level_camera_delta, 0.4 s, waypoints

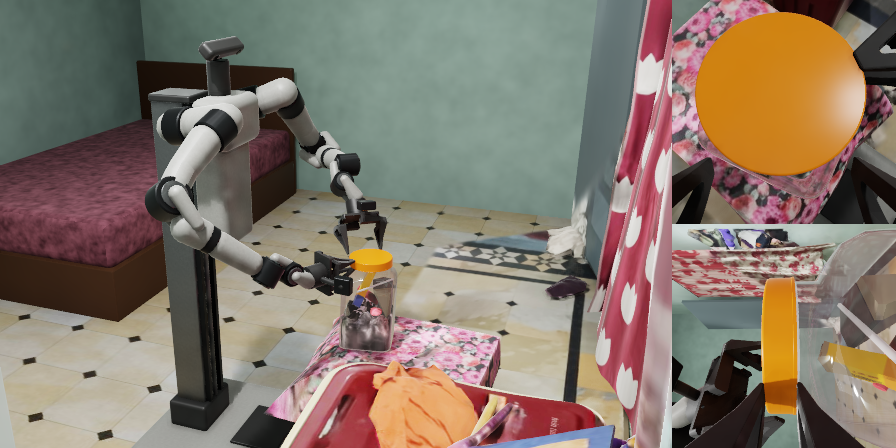R 37 716 1654, 80 1 60, 0 100 -1, 20. L 74 705 1746, 16 78 -60, -96 -1 -27, 88. Camera 950, 0 34 94, 100 0 0

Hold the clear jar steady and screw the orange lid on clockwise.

R500500500500500500485 L503505489501500500502
